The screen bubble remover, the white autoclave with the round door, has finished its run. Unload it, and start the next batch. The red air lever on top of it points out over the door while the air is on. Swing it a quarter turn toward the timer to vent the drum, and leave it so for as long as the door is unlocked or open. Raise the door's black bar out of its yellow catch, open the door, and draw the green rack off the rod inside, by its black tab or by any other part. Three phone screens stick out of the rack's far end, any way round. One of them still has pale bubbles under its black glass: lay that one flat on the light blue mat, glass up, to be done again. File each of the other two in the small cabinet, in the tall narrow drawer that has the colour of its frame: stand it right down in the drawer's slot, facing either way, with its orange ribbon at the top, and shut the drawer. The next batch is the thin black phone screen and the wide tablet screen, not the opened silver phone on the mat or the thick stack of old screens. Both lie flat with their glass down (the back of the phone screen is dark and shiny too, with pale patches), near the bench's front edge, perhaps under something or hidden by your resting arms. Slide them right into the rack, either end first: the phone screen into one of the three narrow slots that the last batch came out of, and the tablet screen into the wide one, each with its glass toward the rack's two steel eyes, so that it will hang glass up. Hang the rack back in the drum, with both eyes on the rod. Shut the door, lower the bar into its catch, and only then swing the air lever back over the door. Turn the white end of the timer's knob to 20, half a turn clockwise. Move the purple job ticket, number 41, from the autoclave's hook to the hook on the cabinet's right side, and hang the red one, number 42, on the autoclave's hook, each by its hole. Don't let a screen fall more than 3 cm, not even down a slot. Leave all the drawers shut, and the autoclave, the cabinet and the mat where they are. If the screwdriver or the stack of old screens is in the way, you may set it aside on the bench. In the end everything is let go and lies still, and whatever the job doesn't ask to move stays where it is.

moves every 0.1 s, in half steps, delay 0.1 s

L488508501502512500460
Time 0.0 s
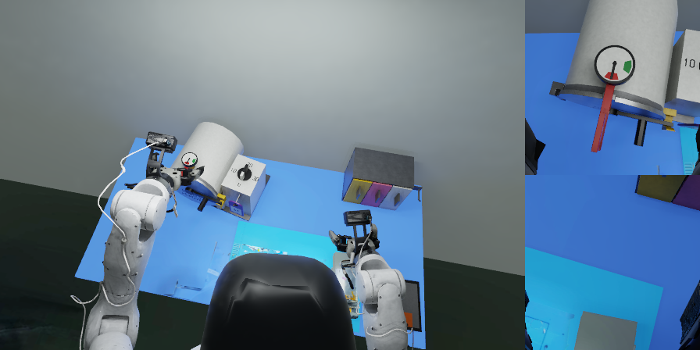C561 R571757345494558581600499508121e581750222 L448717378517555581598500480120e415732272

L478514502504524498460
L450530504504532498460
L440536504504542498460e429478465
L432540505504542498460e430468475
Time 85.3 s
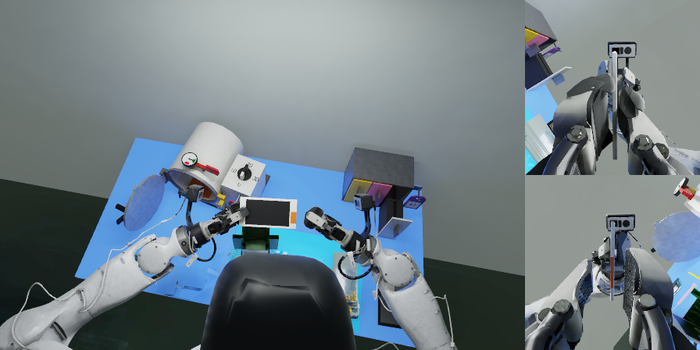C561 R533710338417475549503587550024e614731234 L496711339589475539498414450003e384707263

hold
R484502503
R466504504
R458502503
R460498503
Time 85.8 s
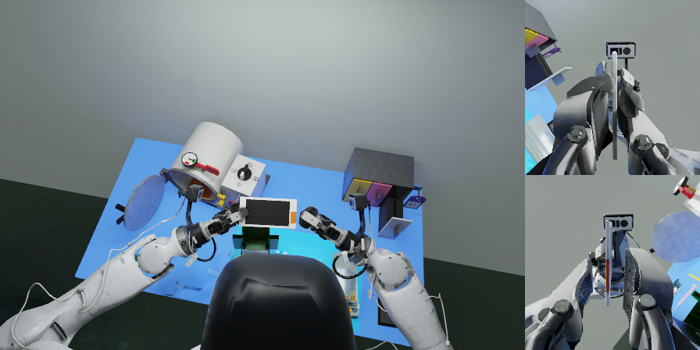C561 R529711339417475550504587549024e612733236 L496711340589475539498414450003e384707263

R466496502
R468496500
R482498499
R494498498
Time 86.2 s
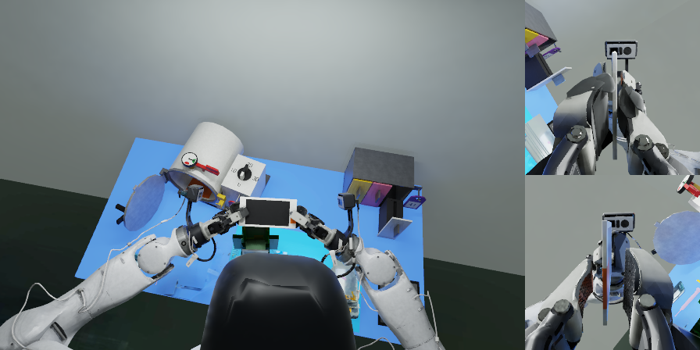C561 R522711339417475550503587550024e609735238 L496711340589475539498414450003e384707263

hold
hold
R500500502500500500492
R500500502500500500492
R500500500500500500487
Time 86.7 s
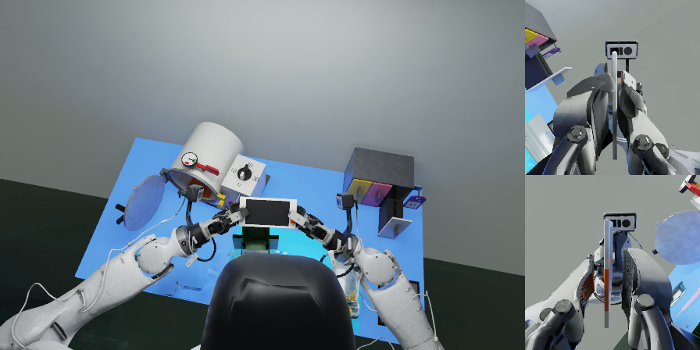C561 R522711339417475549503587550019e609735238 L496711340589475539498414450003e384707263

R500502500500500500489
R500502500500500500491
R500502500500500500495
hold
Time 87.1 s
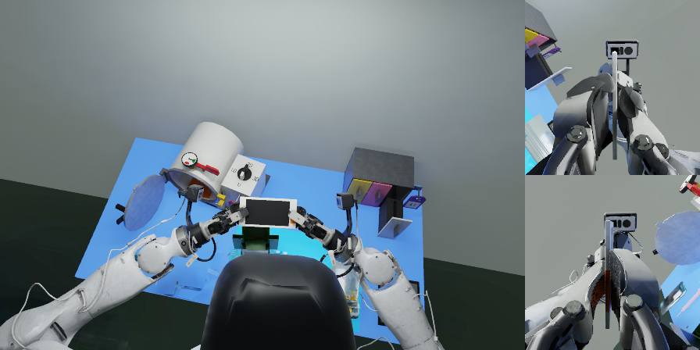C561 R521711339417475549503587550003e609735238 L496711340589475539498414450003e384707263

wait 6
L500500500500500500518
L500500500500500500518
L500500500500500500514
hold
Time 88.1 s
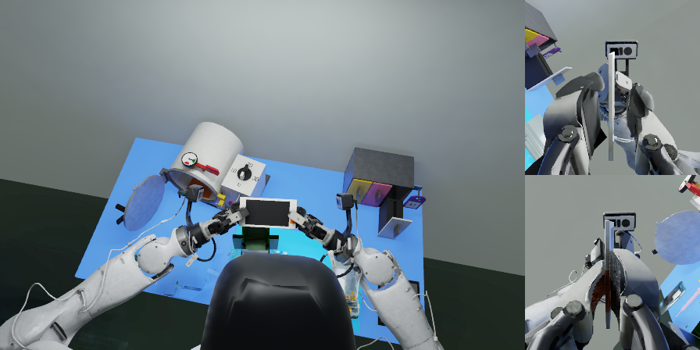C561 R521711339417475549503587550003e609735238 L496711340589475539498414450019e384707263

hold
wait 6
R522500496495496488498 L474500500
R542502493490494479498 L446500502
R572496495487496465498 L438516507509508517500
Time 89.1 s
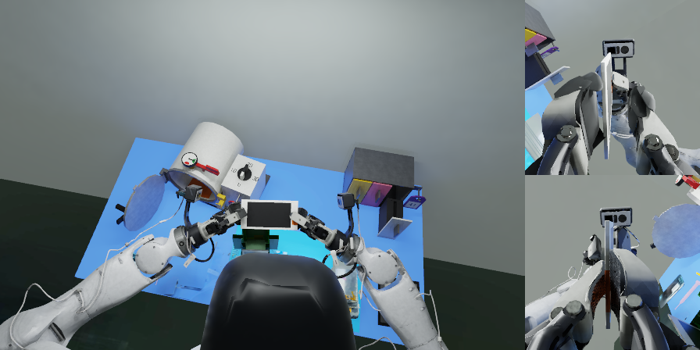C561 R524712339415480548506588547003e612732238 L493711339589474538497414450019e383706262

R588498494481494455498 L448528508518516533500
R603488509484502449498 L469530514525520542500
R610484522488510445498 L491532515527524546500
R609478534490518447498 L505530514529526546500
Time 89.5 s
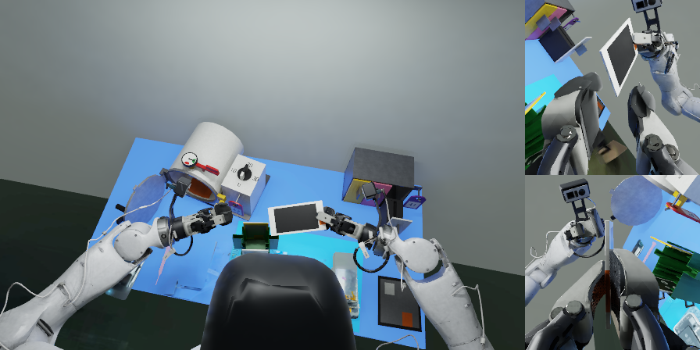C561 R544712339415520549539586533003e626715238 L485718340598496521510424436019e381700264

R608476546492526448498e523440516 L511530513531526546500
R604478553492530450498e512458529 L515528513533526544500
R600474555493530452498 L519528513533528542500e534508550
R602480555491530453498 L525528510531528542500e538508551
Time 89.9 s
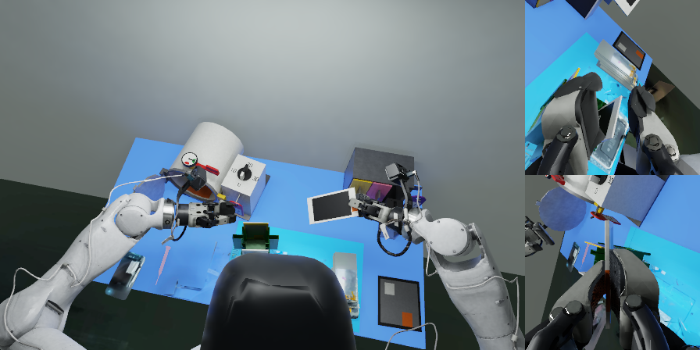C561 R563710348436549559569570517003e630704242 L487725341597523505517443420019e385699272

R602482555489530455498 L529524514533526542500
R604488551487526455498 L531524512533526542500
R608494546485524453498 L533528510533526544500
R615502540482520451498 L535530509531526546500
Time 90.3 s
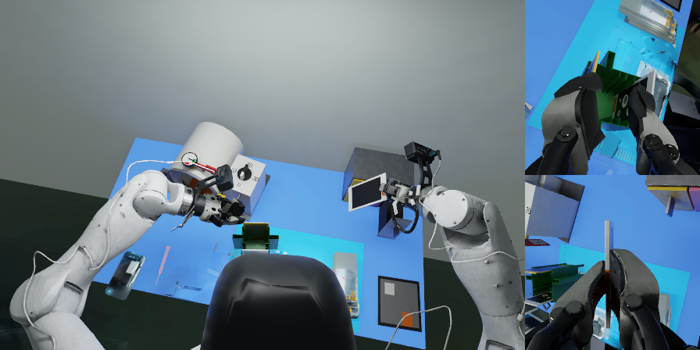C561 R586710358470572562591542495003e629698252 L492732343585553496514469406019e393699283

R615508532480516449498 L535528507529526546500
R604530522481512455498 L533528508527522542500
R591548515483508461498 L531528506525520540500
R555574506488504479498e504488496 L524522504518516533500
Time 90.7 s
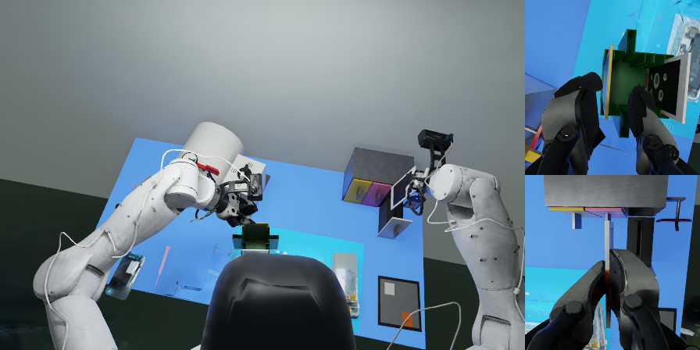C561 R608715364504584553598507481003e627692261 L498738345563578496504492400019e403696293

R518586503495502492498e509498483 L518514503512512523500
R510576497 L506508504507504512500
R504562496
R502534496 Le498486502
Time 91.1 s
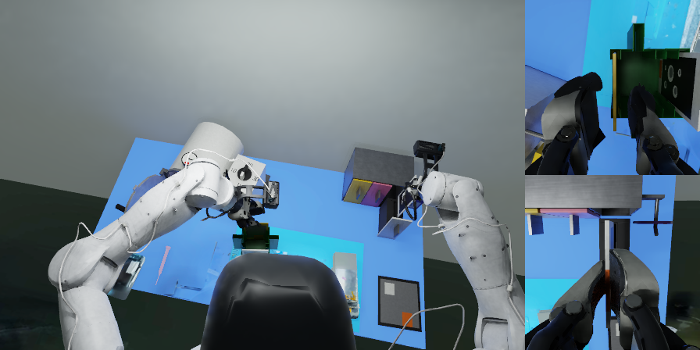C561 R613729364511586551598500480003e628692260 L501740345551586499497500400019e410694297

R502514496 Le498486502
L496500502
hold
hold
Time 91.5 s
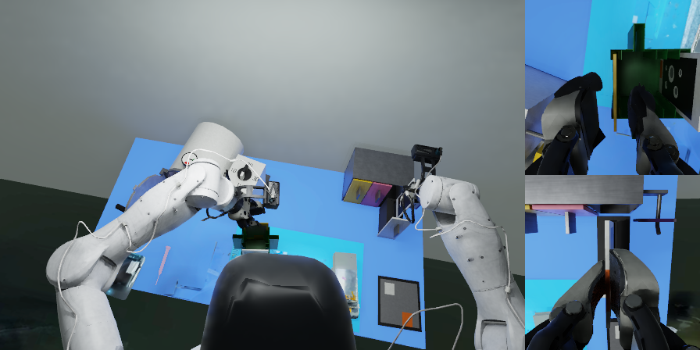C561 R613732364511586550598500480003e628693259 L501740346551586499497501400019e409692297

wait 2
R500510500
R500522500498500500498
R500530498
R500530498
R500538498
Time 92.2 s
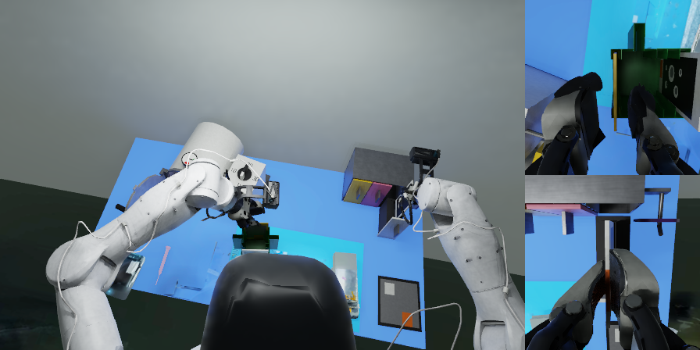C561 R613736364511586550598500480003e628694259 L501740346551586499498501400019e409692297

R502546498
R502560498
R502568498
R502568496
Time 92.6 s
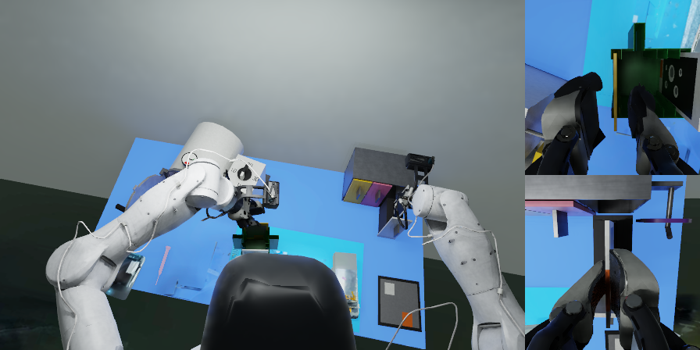C561 R613745364511586550598500480003e628697258 L501740346551586499498501400019e409692297

R500564496
R500548498
R500536498
R500518500
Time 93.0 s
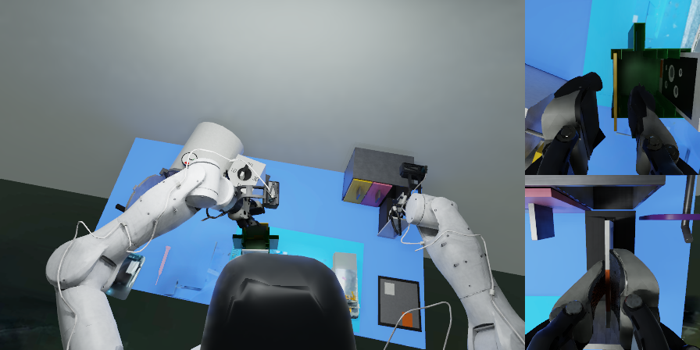C561 R613756364511586550598499480003e627700257 L501740346551586499498501400019e409692297

R500508498
hold
hold
R500502500500500500518
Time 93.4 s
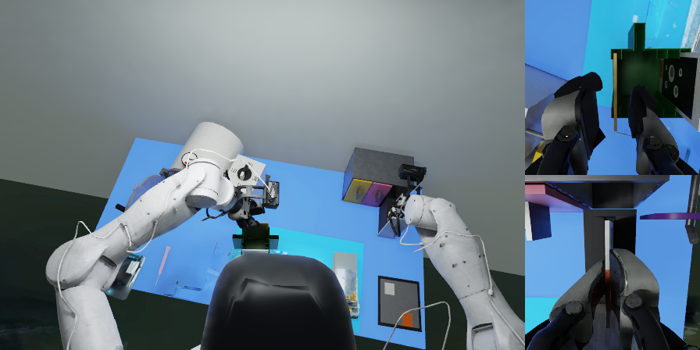C561 R613757364511586550598499480003e627700257 L501740346551586499498501400019e409692297

R500502500500500500518
R500500500500500500514
hold
hold
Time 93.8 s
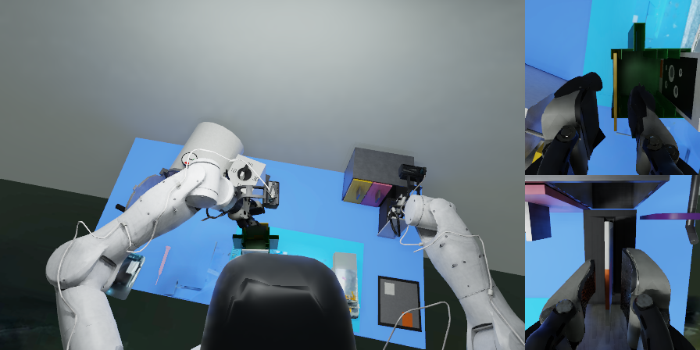C561 R613757364511586550598499480020e627700257 L501740346551586499498501400019e409692297

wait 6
R500476500500500500508
R500452500500500500508
R494438472514500497505
R488440443528500494500
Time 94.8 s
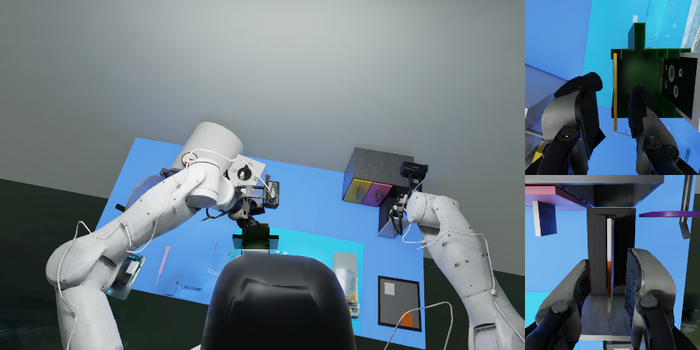C561 R613752363511585551598500479027e628698255 L501740346551586499498501400019e409692297

R487472427528498494500
R487494431524498494500
R489504435522500492500
R487502437522498492500
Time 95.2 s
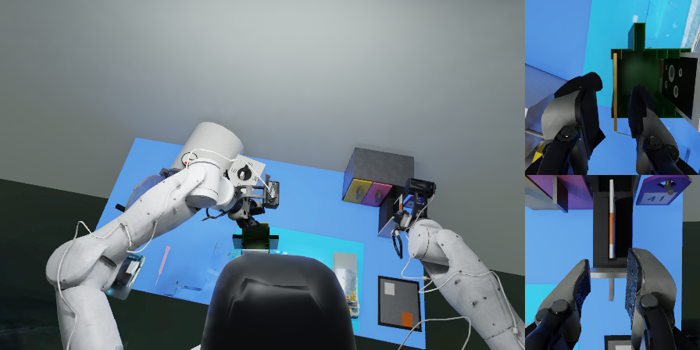C561 R611745351514573567598500479027e634691238 L501740346551586499498501400019e409692297

R491522455522498494500
R496544474520500495500
R497556482520500495500
R497552484520500495500
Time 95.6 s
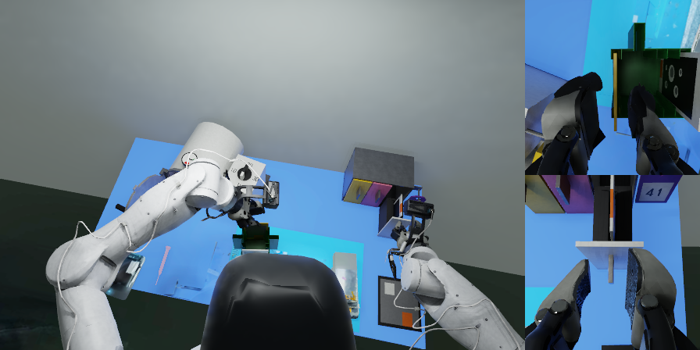C561 R609748345517558579598500479027e635685230 L501740346551586499498501400019e409692297

R500568500524500494500
R503584516530500494500
R509566537516500497500
R514534557
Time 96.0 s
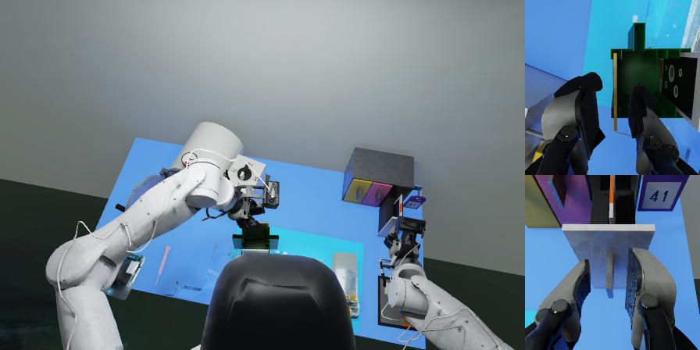C561 R609760347518542589598500480027e634692233 L501740346551586499498501400019e409692297

R518500577
R520496581
R520496579e481548536
R520496579e477548536
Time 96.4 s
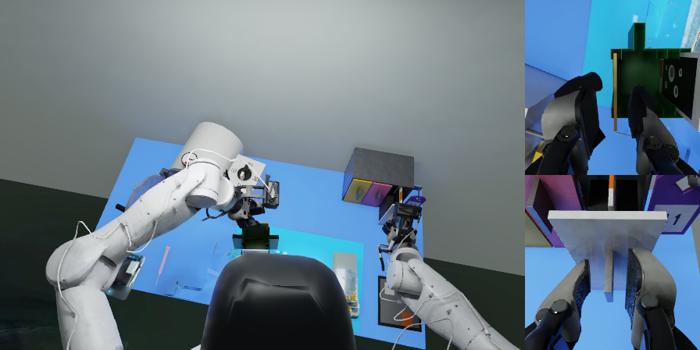C561 R613763363518542589598499480027e631701241 L501740346551586499498501400019e409692297

R516498561
R513500545
R511496535
R508496527
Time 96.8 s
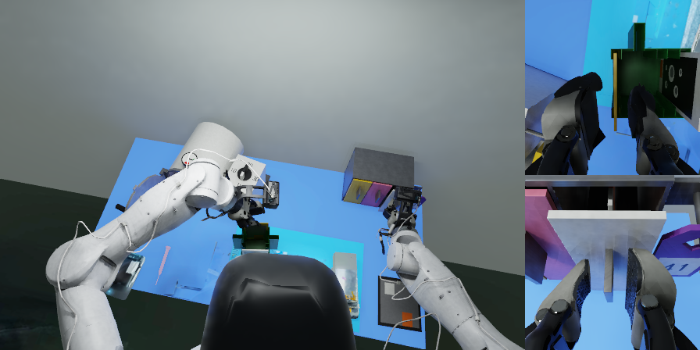C561 R615763373518542589598500480027e628707246 L501740346551586499498501400019e409692297

R505498516
R502498506
hold
hold
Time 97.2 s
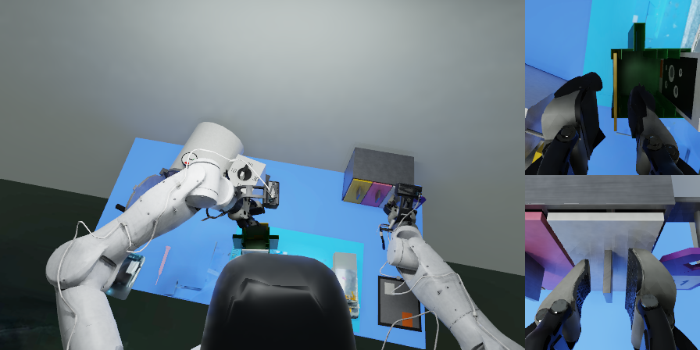C561 R615763375519541589598500480027e628708247 L501740346551586499498501400019e409692297

R496492478
R493484456
R471478438500498498500
R451474433500496496500
R411486466500494498500
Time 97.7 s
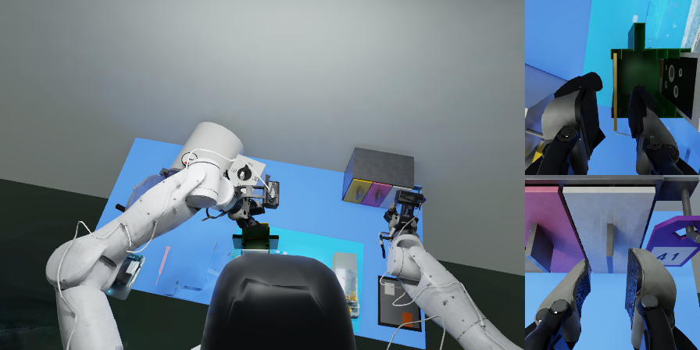C561 R612759366519541589598499479027e630705243 L501740346551586499498501400019e409692297

R386498498
R379508523504498504500
R392508536508500505500
R424512532508502501500e455564537
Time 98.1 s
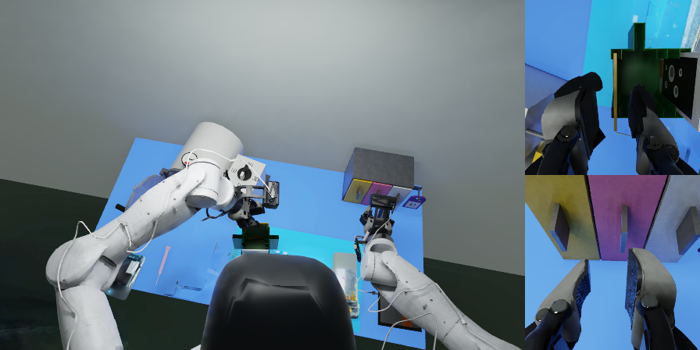C561 R592759366519539590598499480027e626710247 L501740346551586499498501400019e409692297

R446508526506500500500e462552525
R477510512
R494504502
hold
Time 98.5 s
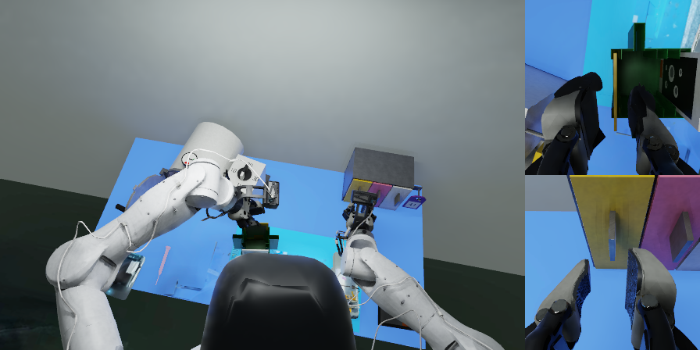C561 R582760370518536592598500481027e620719252 L501740346551586499498501400019e409692297

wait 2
R507510520
R511520539
R511522547
R509520545
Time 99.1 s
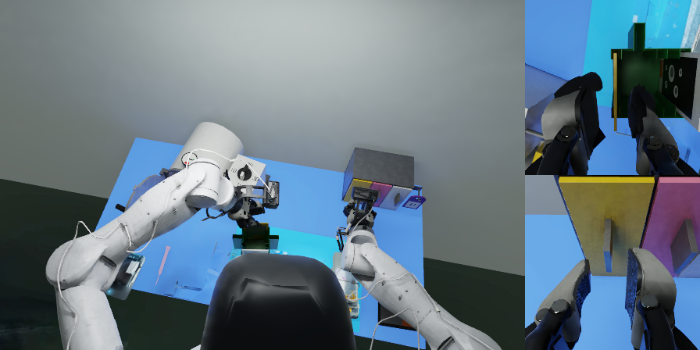C561 R584762375519536591598500480027e618720254 L501740346551586499498501400019e409692297

R506512526
R503504508e490512501
Re494510496
hold
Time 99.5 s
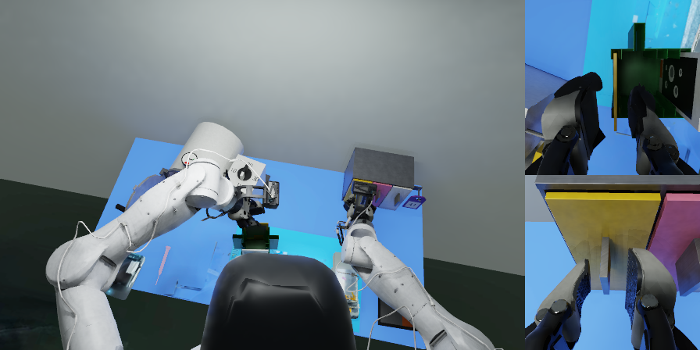C561 R585764379519536591598499480027e616722257 L501740346551586499498501400019e409692297

hold
R500502502500502500494
R500502502500502500494
R500500500500500500488
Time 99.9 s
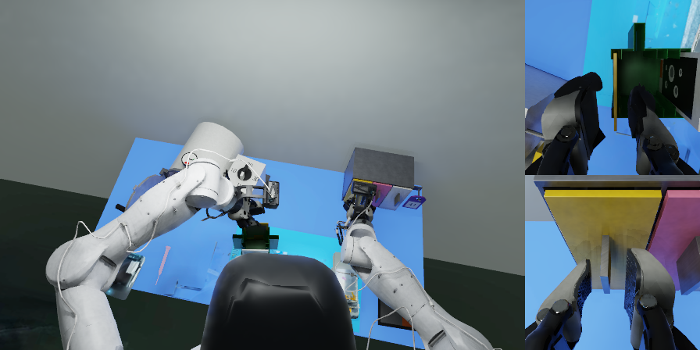C561 R585764379519536591598499480024e615722257 L501740346551586499498501400019e409692297

R500500500500500500488
R500498500500500500490
R500498500500500500492
R500498500500500500494
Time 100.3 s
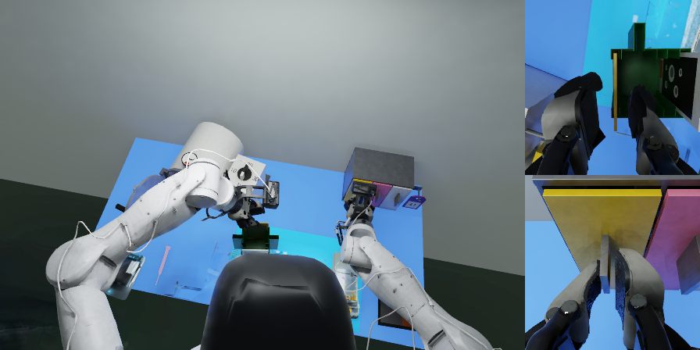C561 R585764379519536591598499480008e615722257 L501740346551586499498501400019e409692297

R502498500500500500495
R502500500500500500495
hold
hold
R502498502500500500504
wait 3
R498500478
R493500454
R487500433
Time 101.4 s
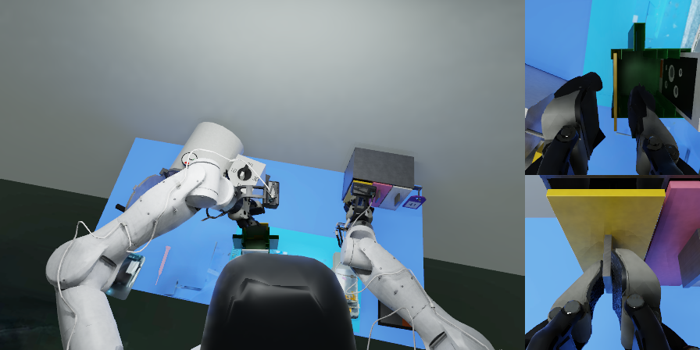C561 R584764376519537591598500480005e616722255 L501740346551586499498501400019e409692297

R486500423
R484500421e514506445
R484500421e512508443
R487500433
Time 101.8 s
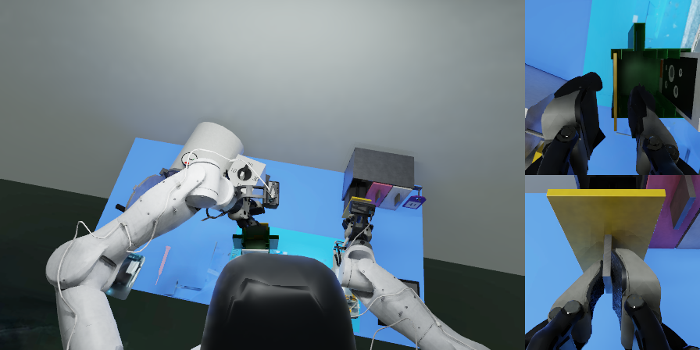C561 R581764362519536591598499480005e620722246 L501740346551586499498501400019e409692297

R490500445
R494500470
R497500490
hold
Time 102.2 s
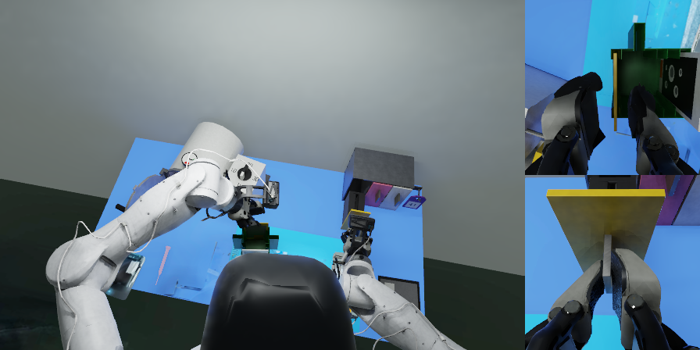C561 R579764353519536591598500480005e621722240 L501740346551586499498501400019e409692297

hold
R500500498500500500519
R500500498500500500519
R498500498500500500514
R498498500
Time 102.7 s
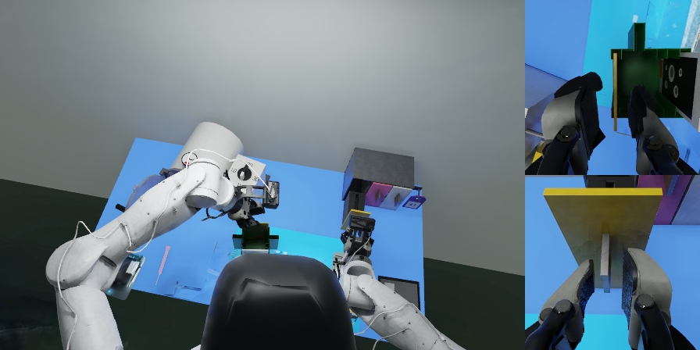C561 R580764353519536591598499479022e622722240 L501740346551586499498501400019e409692297

hold
R496500500
R496500500
R496500500
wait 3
L498518498
L498536498
L498546496
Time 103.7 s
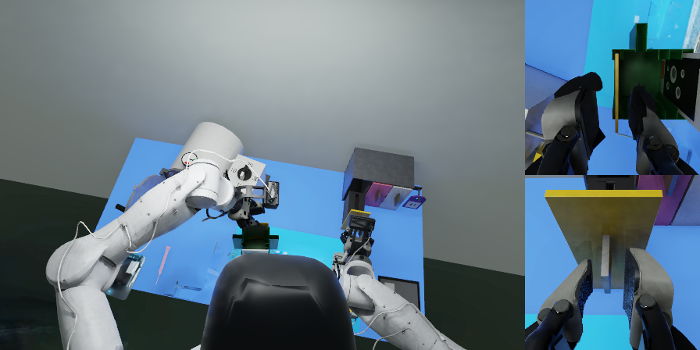C561 R580764353519536591598499479024e622722240 L501742346551586500498501400019e409693297

L500542496
L500536498
L502534498
L502522498
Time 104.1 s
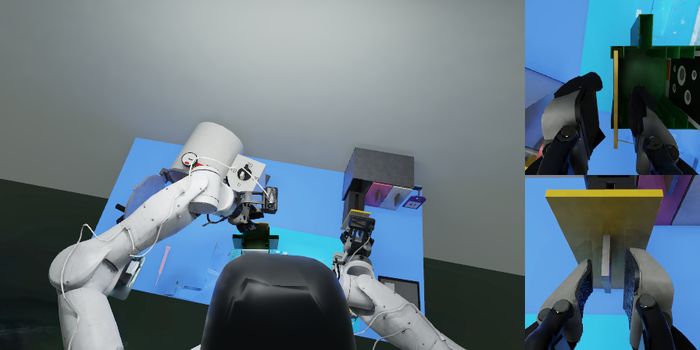C561 R580764353519536591598499480024e622722240 L501750346551586500498501400019e409696296

L502510496
L502502498
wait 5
L502500500498500500492
L502500500498500500492
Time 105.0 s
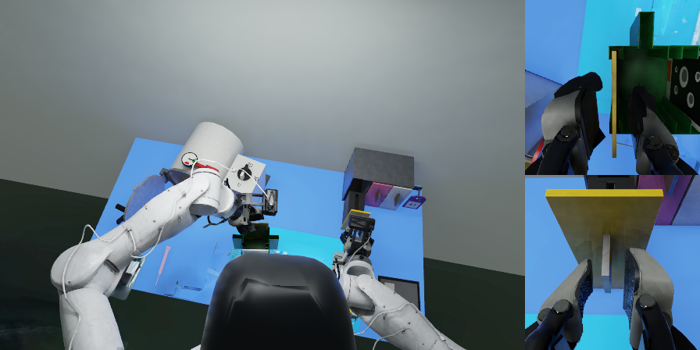C561 R579764353519536591598499480024e622722240 L501752346551586499498500400018e409697296

L500500500500500502489
L498500500500500502491
L500498500500500500493
hold
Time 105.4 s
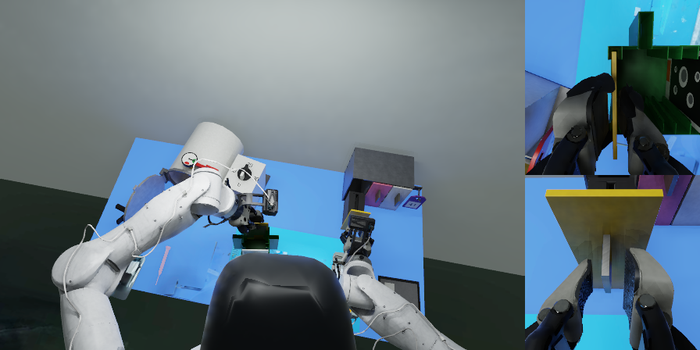C561 R579764353519536591598499480024e621722239 L501752345551586499498500400003e410697296

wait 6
R497480480 L500472500
R493462462 L500446500
R484444449500498506500 L500422504
R480436443501494512500e512486443 L498414506
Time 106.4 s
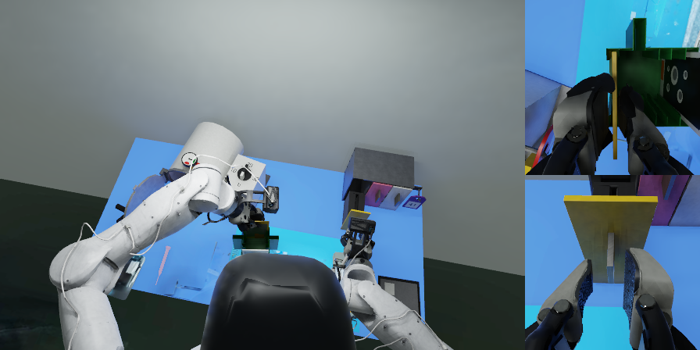C561 R577757347518537591598501481024e622722233 L501743345551586498498499400003e409693297

R463434463502480528500 L498402506
R451442484501468542500 L498396506
R454442495503468546500 L498390506
R456442497505468546500e503486456 L498390506e499420508
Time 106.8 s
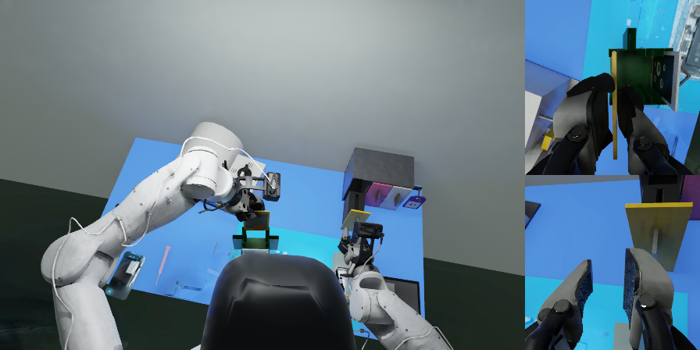C561 R567746342492538592597524498024e624719224 L501726345551586498497499400003e409686299

R456444495503466546500e495498462 L500418506496490478498e471452488
R458448495501468546500 L495450508491480461498
R460450499501468544500 L486484503485476453498
R458448501503468546500 L492496499482476449498
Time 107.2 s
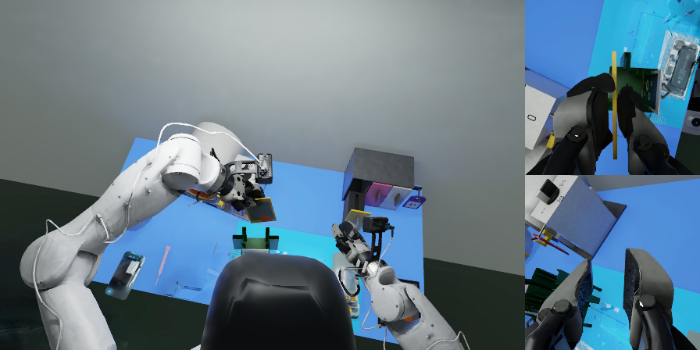C561 R553733340452525584577559526024e623719219 L502710345571571500507493400003e402681294

R458446503503468546500 L490504499478474449498
R456446503501468546500 L490504497476472450498
R452446502502466548500 L488504497474472452498
R450446502504466548500 L486506495473472454498
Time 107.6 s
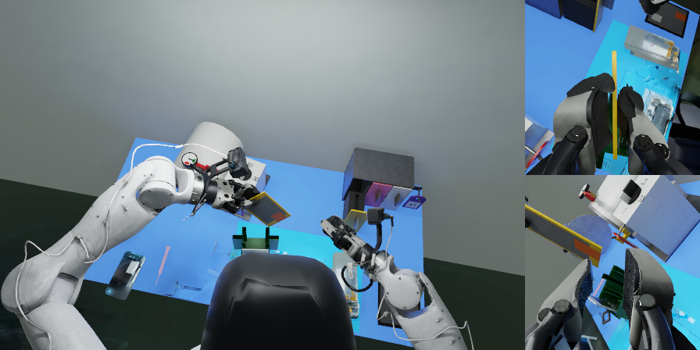C561 R544723339430505571547578541024e620724222 L501709345590544506518475405003e392689285

R456452503501470544500 L486508495471470456498
R458454503501472540500 L485510493469470456498
R468466504502478530500e461538539 L485510491467472456498
R478476506501484520500e466530529 L485512489465474458498
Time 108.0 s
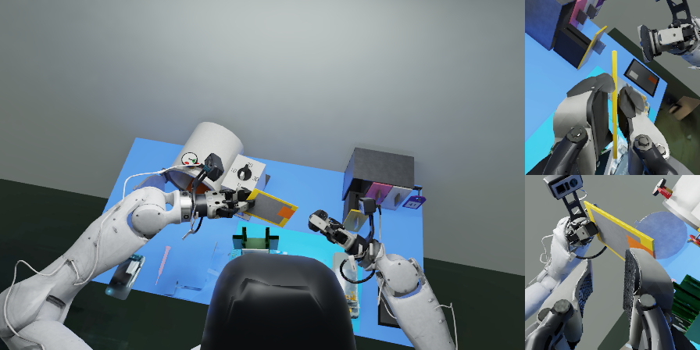C561 R535713338417481553511586549024e614732230 L500709344597514520524449418003e385696274

R492488505501494510500 L485514487465478458498e487536453
R498498504 L485516485465480454498e493538456
R502502502 L489516485465486454498
R502502504 L493516480469494458498
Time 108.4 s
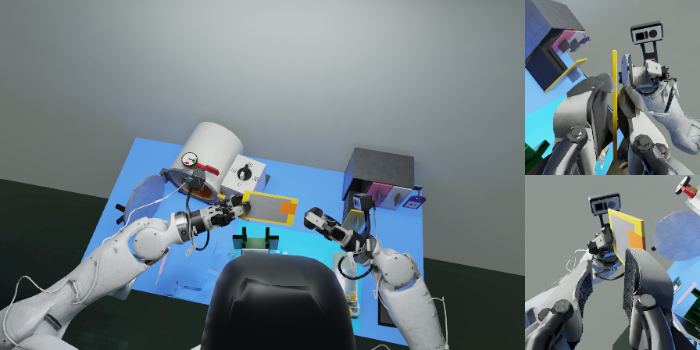C561 R532710338416475548503586550024e610735233 L497709342593489535515424437003e383702266

R502502504 L495512484478498468498
R502502504 L497514488482500475498
R502502502 L498508496491500487498
R502502502 L500508500
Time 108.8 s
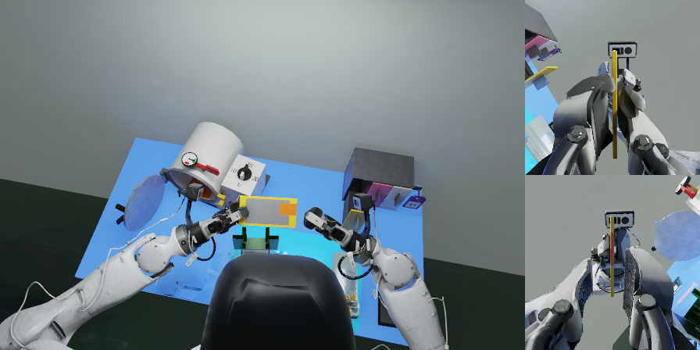C561 R532710338416475549503586550024e610735233 L496711339589475539498414449003e384707263

R502502502
R502502502
R502502502
R502502502
R502502502
hold
R484504503
R466506504
